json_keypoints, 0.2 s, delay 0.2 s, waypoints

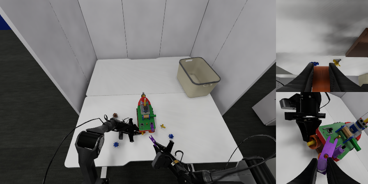R 177 -23 190, 79 46 -39, 60 -51 61, 14. L 308 75 72, 3 -71 -70, 100 5 -1, 22. Camera -45 70 929, 65 0 -76, -3 -100 -3
{"right": {"points": [81.2, -78.9, 236.5, 166.2, -14.3, 179.1, 186.9, -31.9, 200.2]}, "left": {"points": [304.4, 160.1, 156.1, 328.4, 75.8, 71.6, 286.8, 73.8, 72.0]}}

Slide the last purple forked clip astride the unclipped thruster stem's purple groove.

{"right": {"points": [81.5, -79.0, 236.0, 170.7, -17.6, 183.3, 182.8, -28.0, 195.4]}, "left": {"points": [305.0, 161.0, 159.6, 319.1, 76.3, 75.2, 299.1, 75.4, 75.2]}}
